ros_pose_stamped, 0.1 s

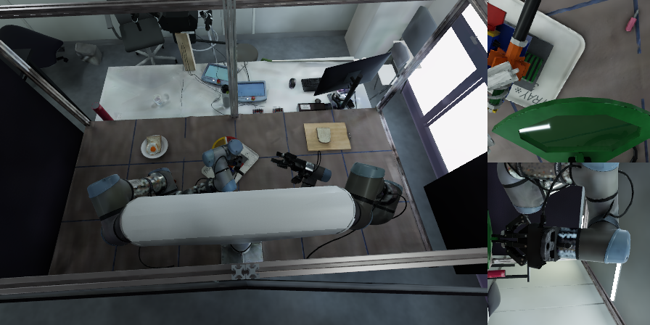R 378 -203 471, 34 92 21, -8 -19 98, 87. L 400 120 331, 8 40 -91, -97 24 2, 9. Camera -192 -6 1651, 42 -3 -91, -7 -100 0
right_pose: {position: {x: 0.3778, y: -0.2035, z: 0.4713}, orientation: {x: 0.107, y: 0.621, z: 0.764, w: 0.139}}
right_gripper: {position: 0.0870}
left_pose: {position: {x: 0.4001, y: 0.1201, z: 0.3305}, orientation: {x: -0.602, y: 0.771, z: 0.134, w: 0.158}}
left_gripper: {position: 0.0085}

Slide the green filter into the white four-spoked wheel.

right_pose: {position: {x: 0.3779, y: -0.2034, z: 0.4713}, orientation: {x: 0.106, y: 0.621, z: 0.764, w: 0.139}}
right_gripper: {position: 0.0876}
left_pose: {position: {x: 0.4087, y: 0.1120, z: 0.3273}, orientation: {x: -0.589, y: 0.780, z: 0.132, w: 0.165}}
left_gripper: {position: 0.0000}
